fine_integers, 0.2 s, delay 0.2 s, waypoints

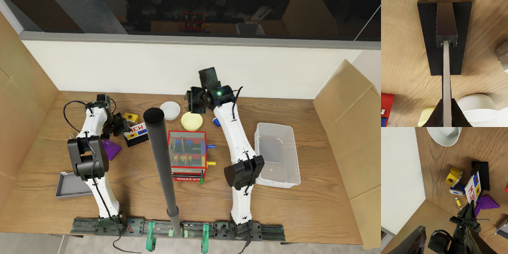R 442 -13 323, 40 56 -72, -85 -7 -52, 34. L 430 274 114, 21 -37 -91, 90 44 3, 4. Camera -112 -36 1008, 54 0 -84, 3 -100 2
44193,-1256,32277,-18716,14673,450,3405,42952,27382,11358,14575,23245,-2881,388

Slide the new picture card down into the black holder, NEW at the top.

44218,-1258,32274,-18607,14791,532,3500,42885,26897,9757,14672,23321,-3189,0
